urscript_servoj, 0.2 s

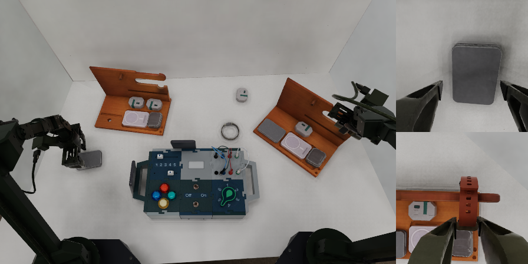R joints -18 1 36 -17 29 36, 356 -464 157, 30 -27 -91, -68 -74 0, 23. L joints 20 30 24 -4 41 -80, 342 406 40, -8 -2 -100, 98 17 -8, 67. Camera -3 -1 871, 46 0 -89, -3 -100 -2
servoj([-0.3181, 0.0149, 0.6323, -0.2950, 0.5122, 0.6318]) # right
rq_move(169) # right
servoj([0.3462, 0.5157, 0.4187, -0.0624, 0.7219, -1.4022]) # left
rq_move(3) # left

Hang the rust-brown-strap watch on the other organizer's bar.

servoj([-0.3214, -0.0001, 0.6097, -0.2798, 0.5375, 0.6089]) # right
rq_move(218) # right
rq_move(0) # left
